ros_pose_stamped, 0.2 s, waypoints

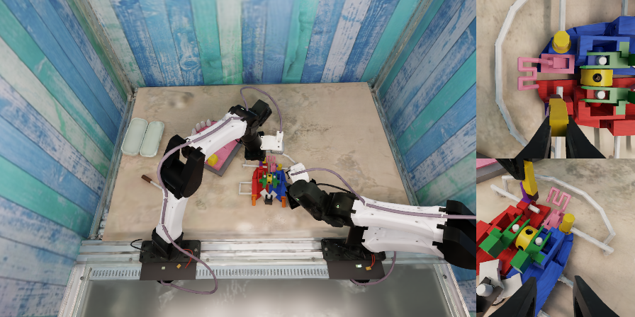R 201 -105 100, 73 28 -62, 41 -91 7, 28. L 308 -13 95, -4 -33 -94, -100 8 1, 11. Camera -176 59 924, 50 1 -86, -1 -100 -2
right_pose: {position: {x: 0.2013, y: -0.1051, z: 0.1005}, orientation: {x: -0.877, y: -0.202, z: -0.432, w: 0.059}}
right_gripper: {position: 0.0276}
left_pose: {position: {x: 0.3076, y: -0.0128, z: 0.0948}, orientation: {x: 0.671, y: -0.722, z: 0.110, w: 0.129}}
left_gripper: {position: 0.0115}

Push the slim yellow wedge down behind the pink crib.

right_pose: {position: {x: 0.2073, y: -0.1058, z: 0.0997}, orientation: {x: -0.871, y: -0.323, z: -0.368, w: 0.052}}
right_gripper: {position: 0.0240}
left_pose: {position: {x: 0.2969, y: 0.0154, z: 0.1357}, orientation: {x: 0.615, y: -0.729, z: 0.205, w: 0.219}}
left_gripper: {position: 0.0000}
